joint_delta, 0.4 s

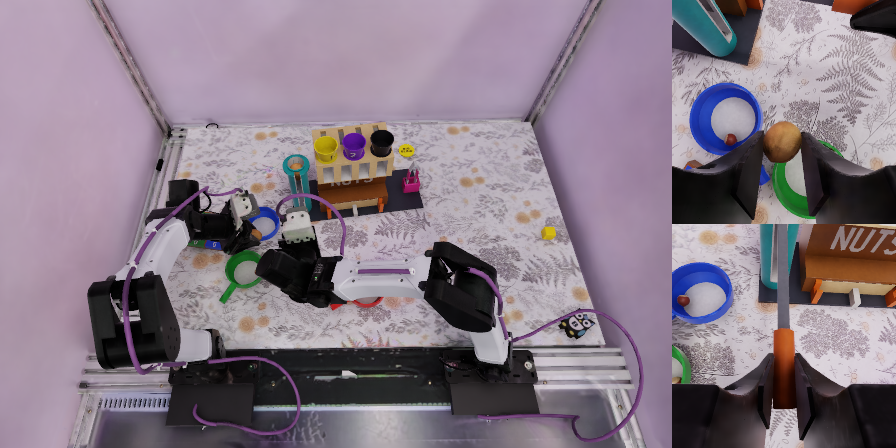R joints 74 114 79 -12 61 36, 262 102 136, 93 8 -35, 12 -99 11, 18. L joints 6 78 48 -38 51 66, 286 227 125, 33 -75 -58, -93 -37 -5, 31. Camera -180 15 967, 50 2 -86, 0 -100 -2

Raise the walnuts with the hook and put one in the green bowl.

R500500500499500500482 L517515458449460593469
